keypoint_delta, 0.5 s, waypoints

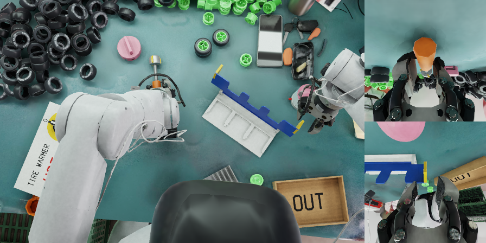R 325 1172 204, -16 96 -23, 81 0 -58, 34. L -72 1276 318, -4 88 46, -100 0 -8, 26. Camera 1299, 0 99 17, 100 0 0

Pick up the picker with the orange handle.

R500500500503499498496499503 L482450505548510481495504484
